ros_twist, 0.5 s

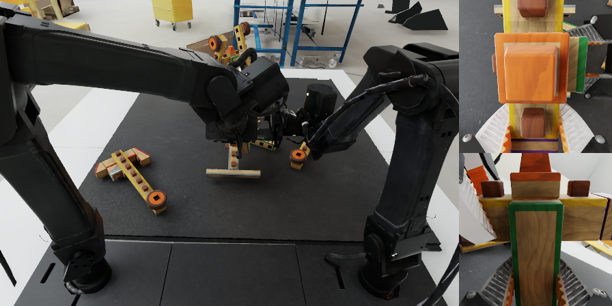R 310 -26 209, 4 100 -2, 87 -3 49, 31. L 255 4 225, 71 -5 -70, -4 -100 3, 31. Camera -218 11 557, 77 0 -64, 1 -100 1

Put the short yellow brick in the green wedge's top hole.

right_twist: {linear: {x: -0.001, y: 0.004, z: -0.001}, angular: {x: 0.00, y: 0.00, z: 0.00}}
right_gripper: {position: 0.019}
left_twist: {linear: {x: -0.003, y: -0.005, z: 0.000}, angular: {x: 0.00, y: 0.00, z: -0.01}}
left_gripper: {position: 0.019}
